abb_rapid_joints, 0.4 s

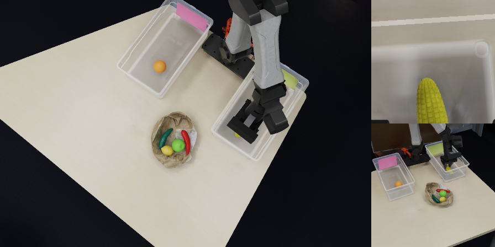R joints 59 84 35 -30 20 58, 134 179 25, 38 -2 -92, -1 -100 2, 25. Camera 421 134 1092, -13 -10 -99, -61 79 0
MoveAbsJ [59.1,84.2,35.1,-30.1,20.0,57.5], vmax, fine, tool0;
g_MoveTo 25.4;

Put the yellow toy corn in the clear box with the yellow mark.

MoveAbsJ [59.3,84.3,35.2,-28.5,20.9,58.6], vmax, fine, tool0;
g_MoveTo 14.8;
